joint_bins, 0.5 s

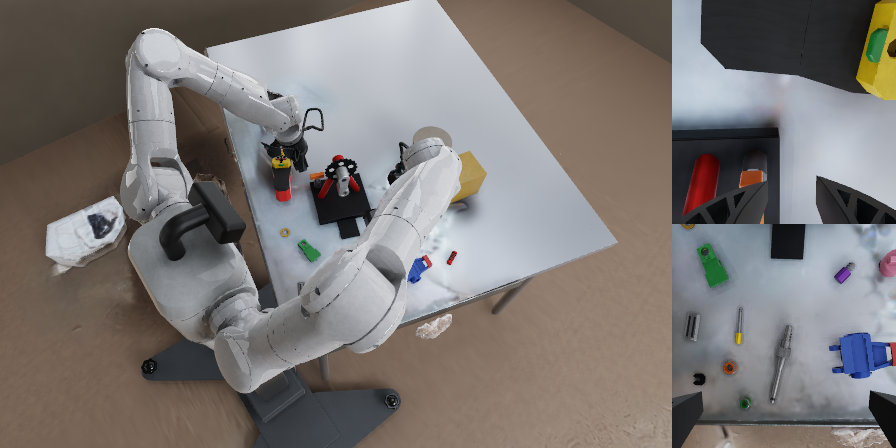R joints 64 -70 -65 -93 90 38 65, 391 -122 334, -5 21 -98, 94 -32 -12, 89. L joints -50 -43 75 -111 52 -40 -16, 410 295 120, 20 1 -98, 37 93 9, 35. Camera -6 -449 1199, 30 41 -86, 81 -59 0

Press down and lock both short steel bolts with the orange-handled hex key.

128 128 128 128 128 128 128 253 130 130 124 130 129 132 134 101
